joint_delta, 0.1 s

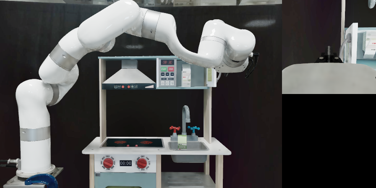R joints -11 43 5 118 73 84 76, 694 145 315, 14 96 -26, -99 15 0, 0. Camera 385 -857 269, -3 100 -4, 100 3 -1

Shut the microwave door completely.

R492489506486482551484501
